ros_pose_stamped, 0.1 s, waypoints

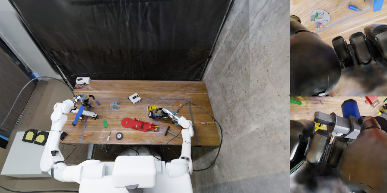R 523 -166 114, -8 83 -55, -100 -6 6, 27, tips -27 -143 238, -27 -181 240, -7 -144 142, 13 -146 138, 32 -150 128. L 561 385 252, -4 -34 -94, 99 14 -9, 86, tips -44 121 233, -46 223 233, -12 152 144, 5 158 133, 24 162 123. Camera -106 -29 1373, 55 -2 -83, -2 -100 2
right_pose: {position: {x: 0.5230, y: -0.1661, z: 0.1144}, orientation: {x: -0.630, y: 0.616, z: 0.362, w: 0.303}}
right_gripper: {position: 0.0273}
right_thumb: {thumb_x: -0.0272, thumb_y: -0.1430, thumb_z: 0.2382}
right_index: {index_x: -0.0268, index_y: -0.1811, index_z: 0.2403}
right_middle: {middle_x: -0.0074, middle_y: -0.1441, middle_z: 0.1419}
right_ring: {ring_x: 0.0125, ring_y: -0.1460, ring_z: 0.1376}
right_little: {little_x: 0.0322, little_y: -0.1497, little_z: 0.1280}
left_pose: {position: {x: 0.5606, y: 0.3855, z: 0.2521}, orientation: {x: 0.639, y: 0.750, z: -0.143, w: 0.096}}
left_gripper: {position: 0.0863}
left_thumb: {thumb_x: -0.0444, thumb_y: 0.1212, thumb_z: 0.2332}
left_index: {index_x: -0.0462, index_y: 0.2225, index_z: 0.2334}
left_middle: {middle_x: -0.0122, middle_y: 0.1523, middle_z: 0.1440}
left_ring: {ring_x: 0.0053, ring_y: 0.1584, ring_z: 0.1330}
left_little: {little_x: 0.0241, little_y: 0.1625, little_z: 0.1231}

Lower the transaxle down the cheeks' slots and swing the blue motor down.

right_pose: {position: {x: 0.5225, y: -0.1658, z: 0.1145}, orientation: {x: -0.630, y: 0.616, z: 0.362, w: 0.303}}
right_gripper: {position: 0.0000}
right_thumb: {thumb_x: -0.0271, thumb_y: -0.1429, thumb_z: 0.2382}
right_index: {index_x: -0.0266, index_y: -0.1806, index_z: 0.2401}
left_pose: {position: {x: 0.5593, y: 0.3829, z: 0.2510}, orientation: {x: 0.639, y: 0.750, z: -0.143, w: 0.095}}
left_gripper: {position: 0.0854}
left_thumb: {thumb_x: -0.0443, thumb_y: 0.1215, thumb_z: 0.2333}
left_index: {index_x: -0.0461, index_y: 0.2222, index_z: 0.2335}
